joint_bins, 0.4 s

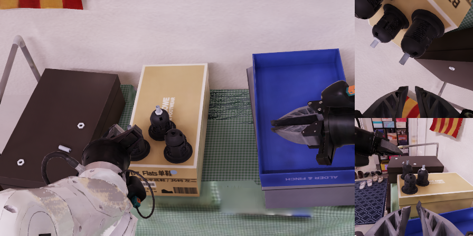R joints 7 -51 -15 -69 82 3 51, 552 -2 213, 17 93 -34, 98 -18 -1, 15. L joints -60 -82 95 -119 -38 33 18, 557 295 203, 90 18 -40, -38 77 -51, 16. Camera -2 3 957, 61 18 -78, 11 -98 -14

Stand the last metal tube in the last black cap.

128 128 128 128 128 128 128 44 139 160 102 128 84 162 146 48
